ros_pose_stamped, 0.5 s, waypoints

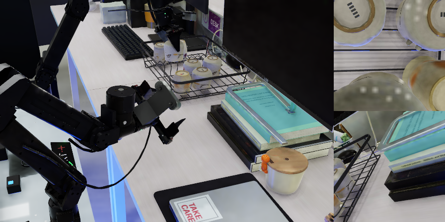R 306 -166 162, 90 43 -10, 30 -77 -57, 87. L 462 249 157, 27 -18 -95, 3 -98 19, 72. Camera -10 -1026 674, 29 82 -50, 94 -33 0
right_pose: {position: {x: 0.3055, y: -0.1662, z: 0.1620}, orientation: {x: -0.739, y: 0.059, z: -0.581, w: 0.336}}
right_gripper: {position: 0.0873}
left_pose: {position: {x: 0.4622, y: 0.2494, z: 0.1575}, orientation: {x: 0.986, y: 0.029, z: 0.132, w: 0.093}}
left_gripper: {position: 0.0719}

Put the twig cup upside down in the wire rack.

right_pose: {position: {x: 0.3027, y: -0.1782, z: 0.1552}, orientation: {x: -0.750, y: 0.068, z: -0.602, w: 0.267}}
right_gripper: {position: 0.0878}
left_pose: {position: {x: 0.4657, y: 0.2612, z: 0.1578}, orientation: {x: 0.985, y: -0.005, z: 0.170, w: 0.003}}
left_gripper: {position: 0.0461}
